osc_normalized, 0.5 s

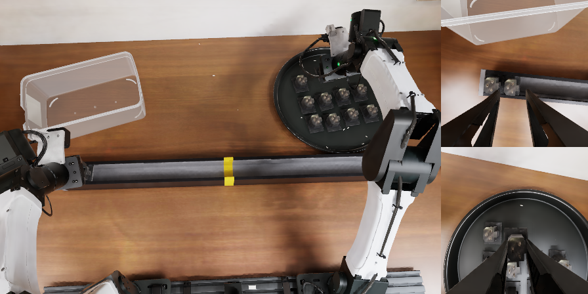R 571 -295 81, 47 8 -88, 18 -98 1, 29. L 288 368 120, 45 4 -89, 11 -99 2, 39. Camera 66 24 792, 36 -1 -93, -4 -100 -1

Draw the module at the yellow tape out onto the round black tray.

[-0.028, 0.021, -0.275, 0.008, 0.053, 0.015, 0.62, -0.009, -0.015, -0.133, -0.020, 0.014, -0.013, 0.17]
